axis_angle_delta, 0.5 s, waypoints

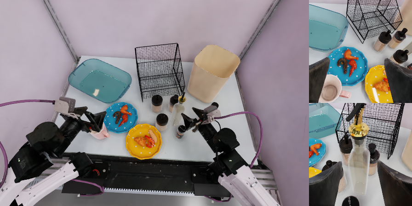R 228 -161 231, 85 52 4, 52 -85 -1, 55. L 175 226 305, 94 -32 -13, -30 -94 19, 86. Camera -114 -8 864, 51 0 -86, 4 -100 2

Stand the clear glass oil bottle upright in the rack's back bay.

right position: 0.2 0.0 0.8; rotation: 0.38 -0.93 -0.01 1.8; gripper: 5.5
